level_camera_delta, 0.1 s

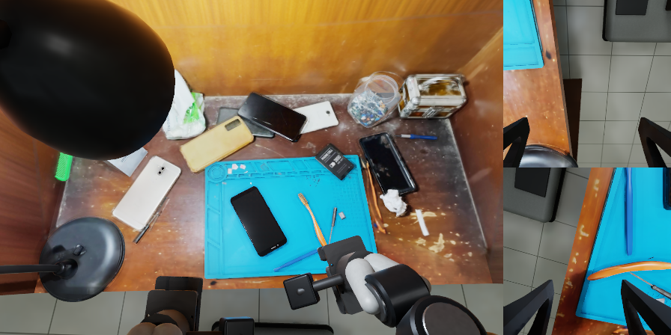R 147 551 5, -5 100 -3, -29 1 96, 57. L -112 499 -66, 0 100 0, -3 0 -100, 89. Camera 635, -1 93 37, 100 1 0

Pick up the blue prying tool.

R477516516500493502501
